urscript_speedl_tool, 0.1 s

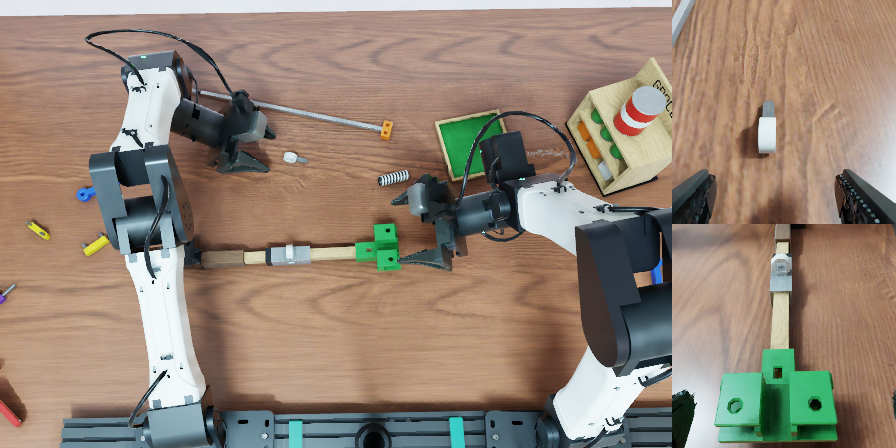R 72 825 278, -90 44 -6, -5 1 100, 93. L -152 867 438, 79 60 -11, -12 -3 -99, 55. Camera 905, -3 94 33, 100 4 0

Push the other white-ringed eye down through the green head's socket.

speedl(in_tool([0.000, 0.000, 0.000, 0.00, 0.00, 0.00]), a=5) # right
rq_move(0) # right
speedl(in_tool([-0.006, 0.001, -0.011, 0.02, -0.02, -0.04]), a=5) # left
rq_move(102) # left
